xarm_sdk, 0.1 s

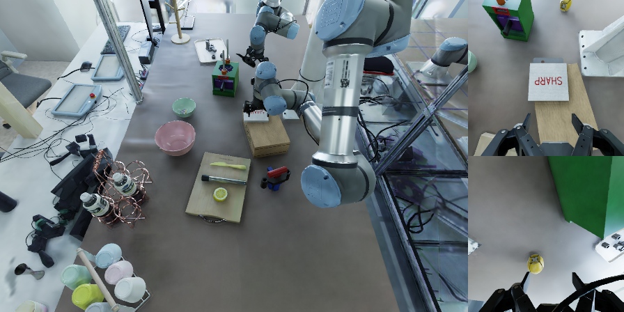R 271 -246 134, -10 -54 -84, 82 -52 24, 87. L 289 259 164, 0 -22 -97, -100 -3 0, 88. Camera 397 1114 1000, 1 -59 -81, -100 -2 1
right.set_servo_cartesian([270.9, -246.3, 134.4, 163.8, 29.5, 49.1])
right.set_gripper_position(843)
left.set_servo_cartesian([289.2, 259.2, 164.2, 179.8, -13.0, -88.4])
left.set_gripper_position(850)

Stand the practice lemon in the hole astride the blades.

right.set_servo_cartesian([234.9, -250.7, 97.5, 177.8, 43.5, 59.9])
right.set_gripper_position(848)
left.set_servo_cartesian([289.2, 259.2, 164.2, 179.8, -12.9, -88.4])
